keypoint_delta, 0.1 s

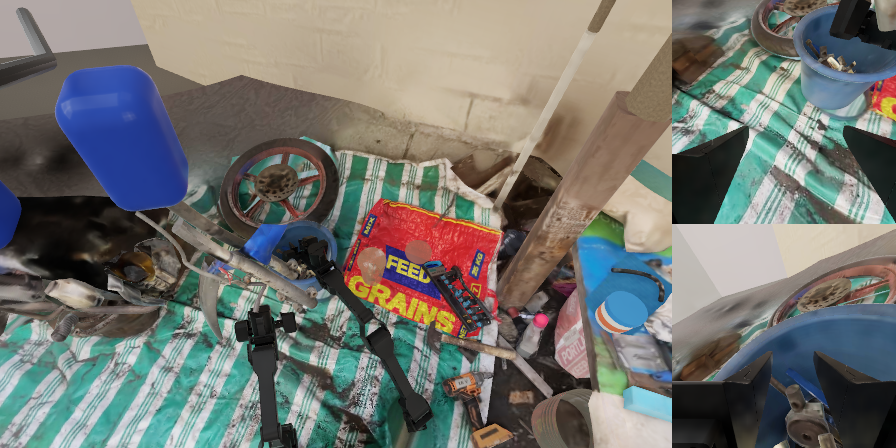R -155 1286 841, -58 24 77, 80 32 50, 38. L -227 1246 526, -14 65 74, 98 0 19, 86. Camera 1518, 0 81 59, 100 0 0

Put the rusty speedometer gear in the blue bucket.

R505486494502509502513499507 L500500500500500500500500500
